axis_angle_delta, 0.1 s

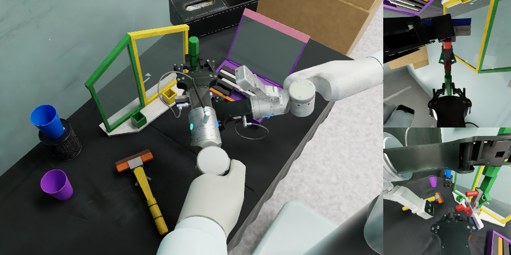R 486 54 142, 73 63 -27, 66 -76 1, 0. L 531 19 288, 72 -68 9, 69 73 0, 22. Camera 213 419 840, 33 -40 -86, -78 -63 0

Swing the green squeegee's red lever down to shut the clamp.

right position: 1.1 -0.8 1.6; rotation: 0.01 -0.96 -0.27 0.4
left position: 0.0 0.0 0.0; rotation: -0.68 -0.61 0.42 0.1; gripper: 0.0
